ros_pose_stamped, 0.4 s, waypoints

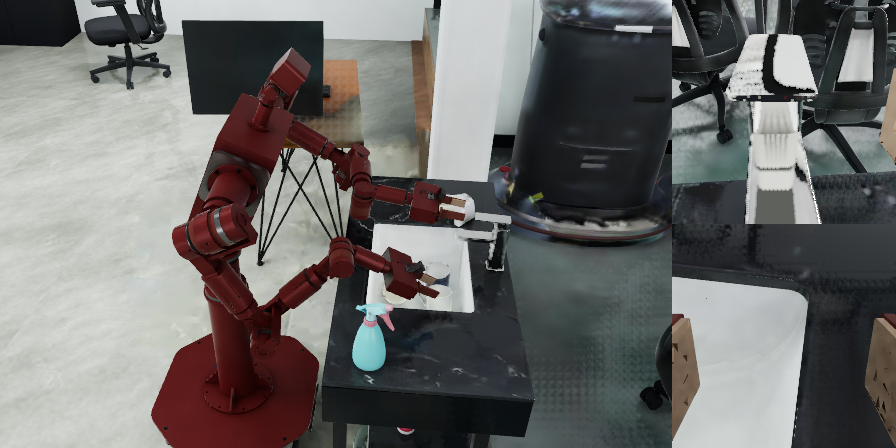R 638 -205 78, 86 12 -49, 14 -99 1, 48. L 715 12 190, 99 -8 -13, -9 -100 0, 62. Base. Camera 518 -1555 1193, -8 82 -56, 99 10 0
right_pose: {position: {x: 0.6376, y: -0.2048, z: 0.0775}, orientation: {x: -0.860, y: -0.066, z: -0.504, w: 0.030}}
right_gripper: {position: 0.0483}
left_pose: {position: {x: 0.7146, y: 0.0120, z: 0.1899}, orientation: {x: 0.751, y: -0.034, z: 0.659, w: 0.027}}
left_gripper: {position: 0.0618}
base: {forward: 0.0000, left: 0.0000, turn_left: 0.000}

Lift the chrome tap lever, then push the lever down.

finished: true
